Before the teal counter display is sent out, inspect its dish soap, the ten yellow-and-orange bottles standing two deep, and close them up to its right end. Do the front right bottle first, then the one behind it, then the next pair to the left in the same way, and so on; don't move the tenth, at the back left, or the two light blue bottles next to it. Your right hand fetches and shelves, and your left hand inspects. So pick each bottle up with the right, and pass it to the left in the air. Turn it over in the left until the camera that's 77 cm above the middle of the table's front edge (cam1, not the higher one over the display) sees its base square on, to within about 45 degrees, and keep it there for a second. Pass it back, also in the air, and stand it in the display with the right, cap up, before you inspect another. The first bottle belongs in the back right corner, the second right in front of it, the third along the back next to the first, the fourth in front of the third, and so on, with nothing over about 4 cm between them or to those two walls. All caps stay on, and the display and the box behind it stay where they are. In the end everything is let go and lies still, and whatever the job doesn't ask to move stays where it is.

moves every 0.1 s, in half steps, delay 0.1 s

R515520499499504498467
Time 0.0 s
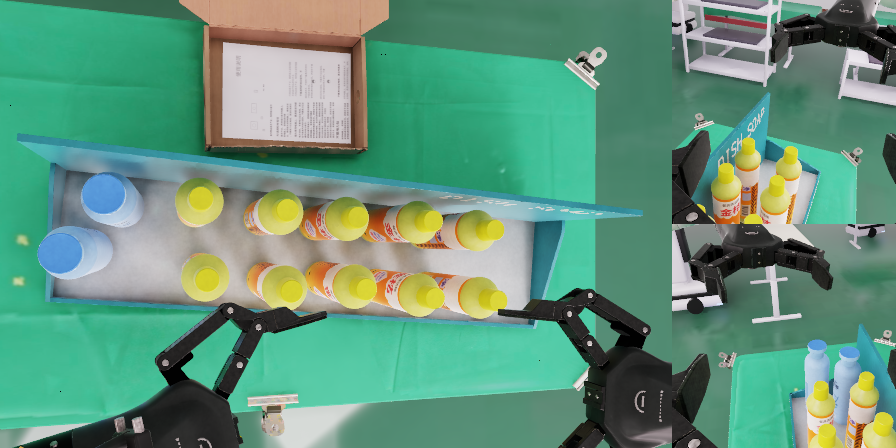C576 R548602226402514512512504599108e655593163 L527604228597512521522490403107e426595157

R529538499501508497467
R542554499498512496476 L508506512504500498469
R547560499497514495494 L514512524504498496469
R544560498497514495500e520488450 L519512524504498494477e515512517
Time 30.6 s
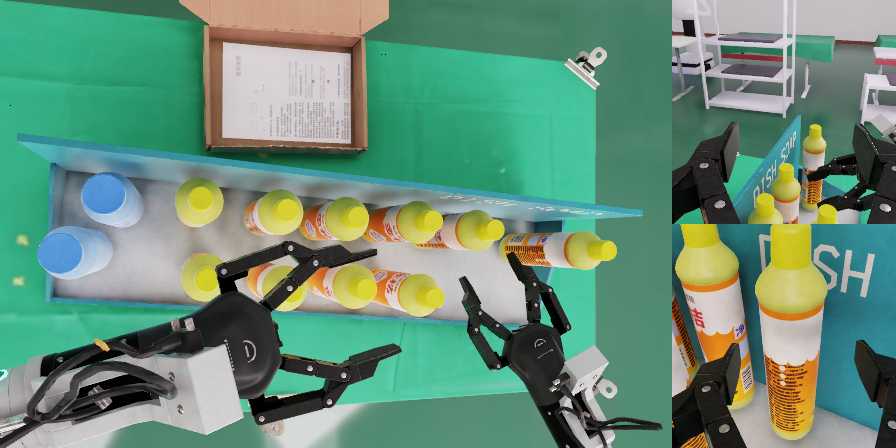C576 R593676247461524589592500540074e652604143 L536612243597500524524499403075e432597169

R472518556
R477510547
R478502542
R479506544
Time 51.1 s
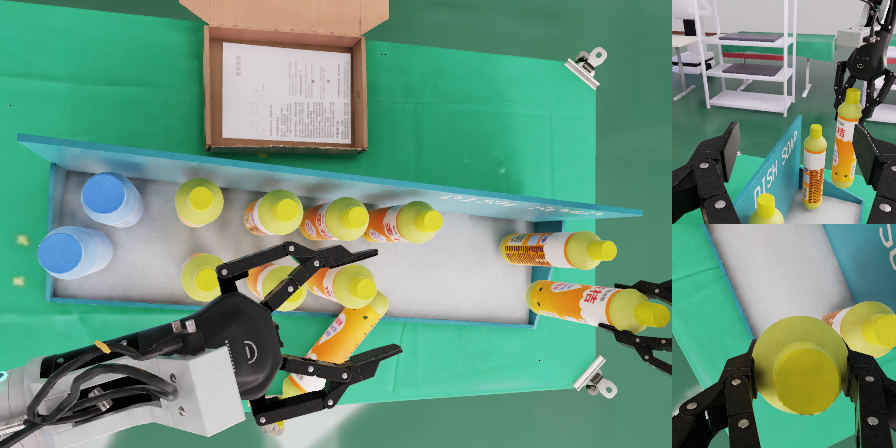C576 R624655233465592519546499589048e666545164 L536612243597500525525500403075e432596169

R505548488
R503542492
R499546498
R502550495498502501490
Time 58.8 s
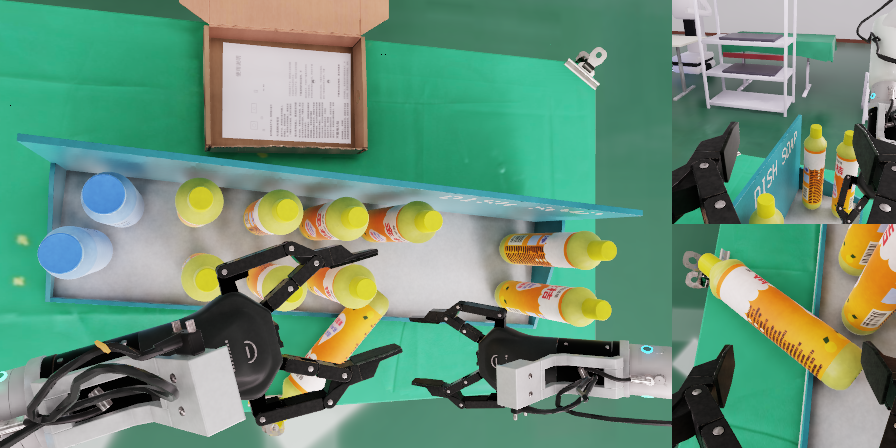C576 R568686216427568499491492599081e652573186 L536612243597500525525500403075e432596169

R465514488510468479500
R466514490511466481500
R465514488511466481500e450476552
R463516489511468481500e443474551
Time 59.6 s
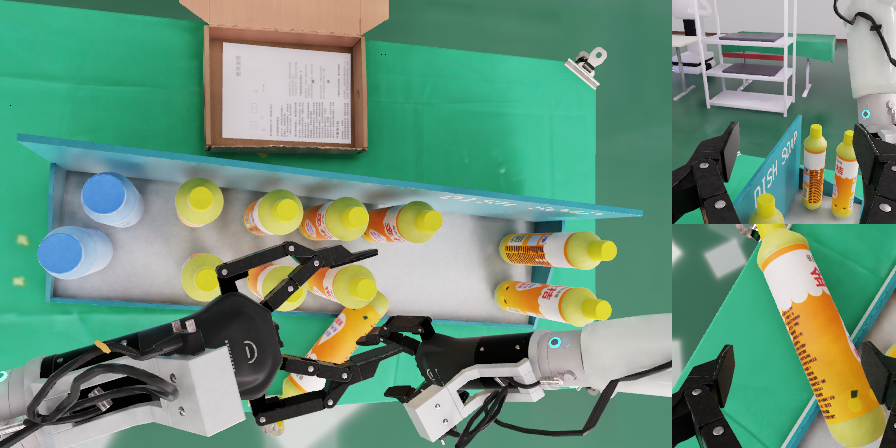C576 R557694210454587482448490585082e630561206 L536612243597500525525500403075e432596169

R465512493511470486500
R473506500508478489500
R479506497507480492500
R483506497507484492500e461498511
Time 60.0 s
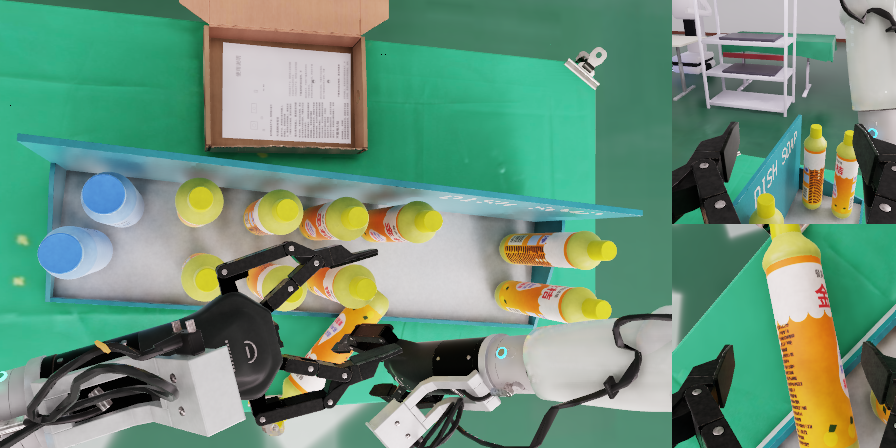C576 R552697209466592481433491574082e615557213 L536612243597500525525500403075e432596169

R480506496505486493500e464500509
R485504496504486496500
R487506496504488496500
R487506500506488495500
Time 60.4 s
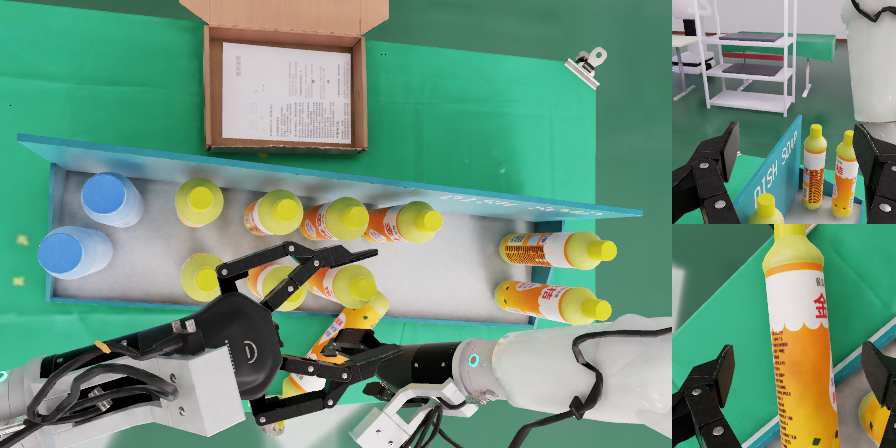C576 R549698209472594482427491568082e608556215 L536612243597500525525500403075e432596169

R486504498504488496500
R490500498503492496500
hold
Re508508498
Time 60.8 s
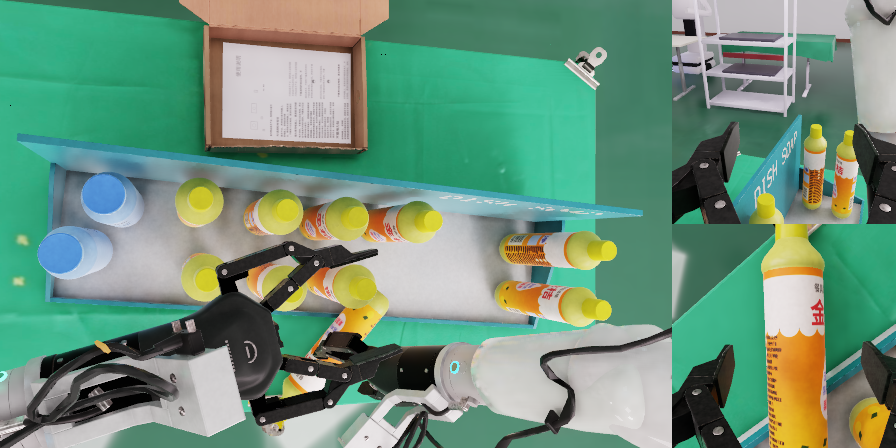C576 R548699209476595483423492564082e602555216 L536612243597500525525500403075e432596169

Re511510499
R500502496
hold
hold
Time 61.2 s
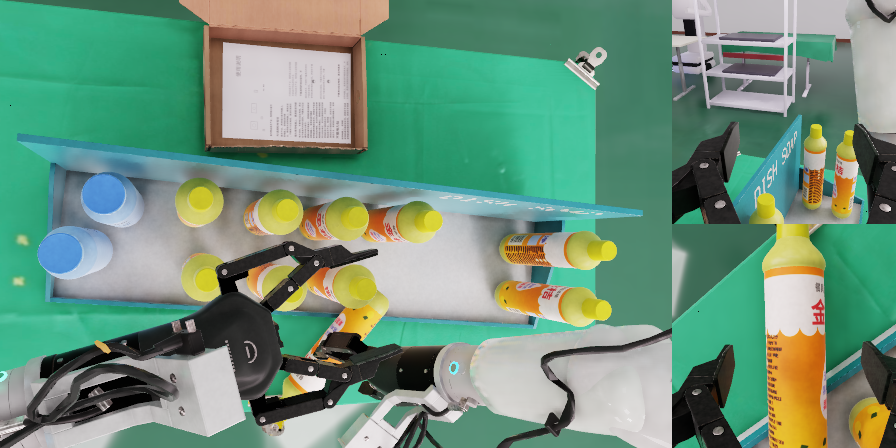C576 R548699209476596483423492563082e603555216 L536612243597500525525500403075e432596169

hold
hold
hold
hold
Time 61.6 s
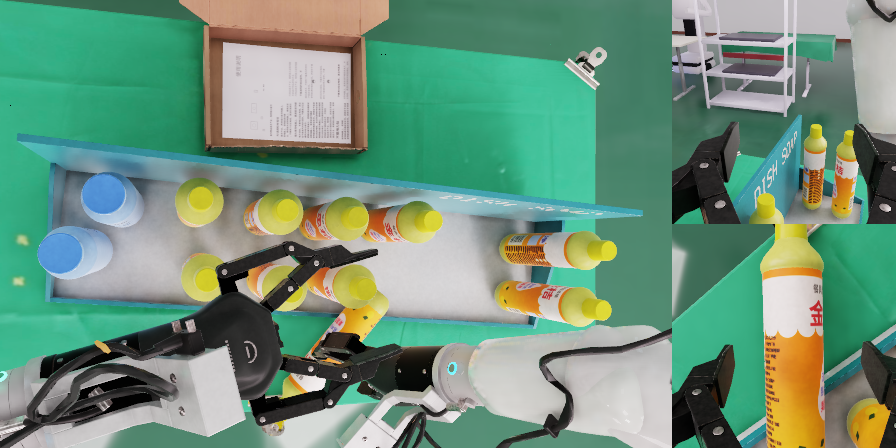C576 R547699209476596483423492563082e603556216 L536612243597500525525500403075e432596169

hold
R494526496
R488552490
R483566484
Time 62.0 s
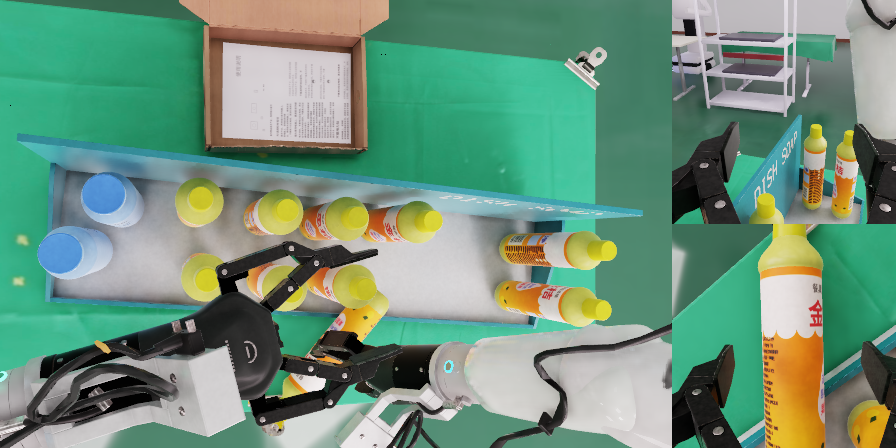C576 R547702209476596483423492563082e602559215 L536612243597500525525500403075e432596169

R482568482e496578488
R484558481
R489552479
R491532487
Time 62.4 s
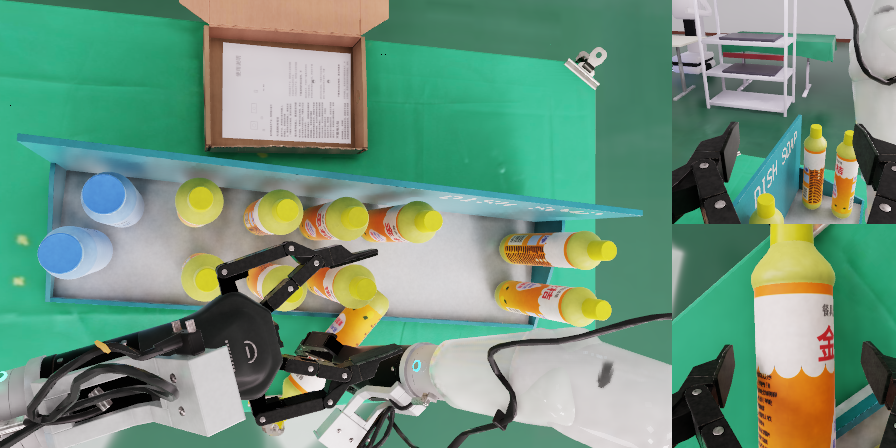C576 R544714207476596483423492563082e601571214 L536612243597500525525500403075e432596169

R496516491
R498504496498500501460
R498502501500500500460
R499500503500500500462
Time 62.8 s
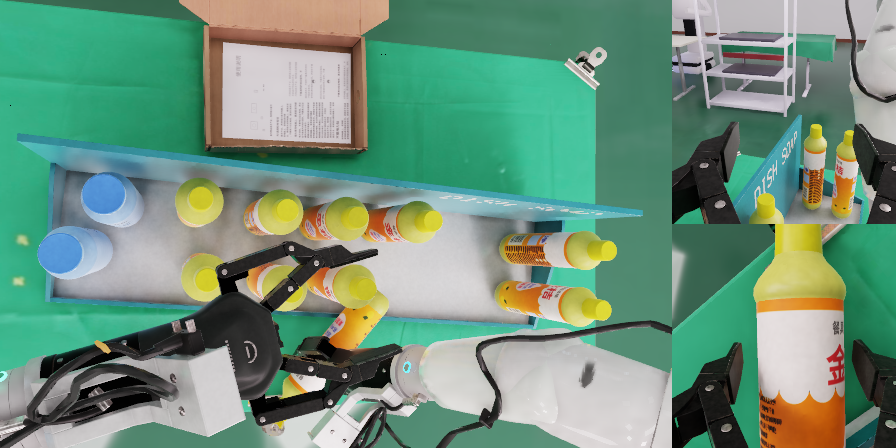C576 R543717205476595482423492563062e601576212 L536612243597500525525500403075e432596169

R500500500500498500480
R500500500500500500484
R500500500500500500485
R500500500500500500486
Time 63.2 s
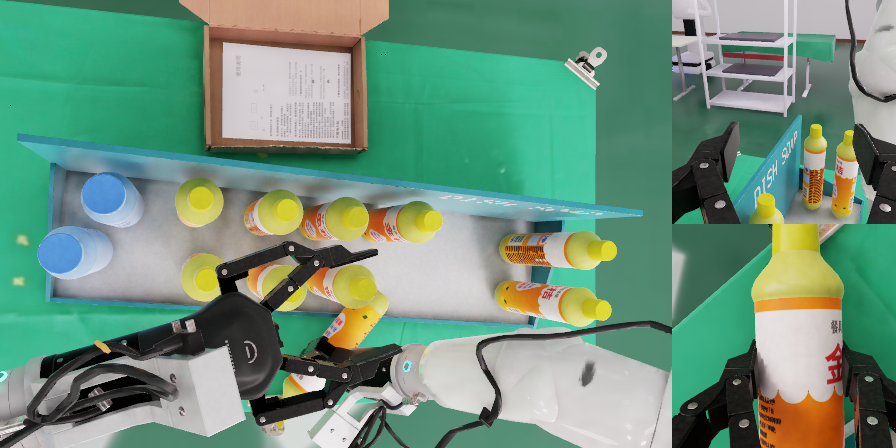C576 R543717205476595482423492563047e601576213 L536612243597500525525500403075e432596169

R500500500500500500486
R500474500
R500448500
R503414514496508509490e562456503
R507394528492516515490e600462490
